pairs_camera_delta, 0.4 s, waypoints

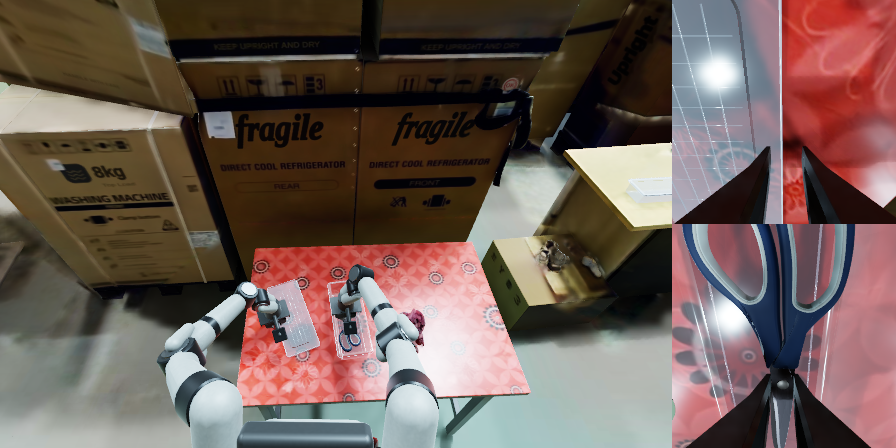R 32 333 1256, -2 68 73, -99 9 -10, 17. L -211 354 1243, 1 67 75, -93 28 -24, 24. Camera 1169, 0 -68 -74

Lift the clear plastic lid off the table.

R: position x=+0 y=+0 z=+0 rotation rx=-0.2 ry=+0.1 rz=+0.1 grip=+15 | L: position x=+0 y=-1 z=-1 rotation rx=-0.3 ry=-0.2 rz=+0.2 grip=-24
